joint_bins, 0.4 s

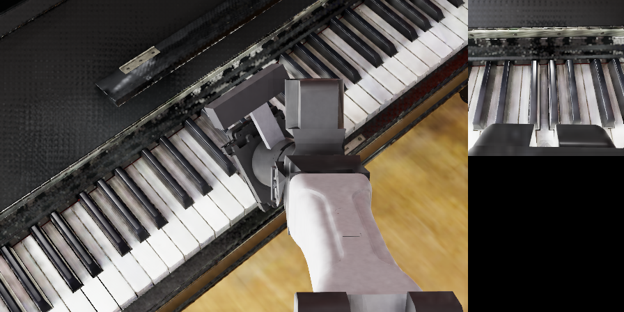R joints -29 118 77 -12 -24 -29, 444 -185 9, 67 10 -73, 15 -99 0, 0. Camera 145 12 751, 41 -22 -89, -48 -88 0

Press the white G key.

127 115 153 88 127 127 0
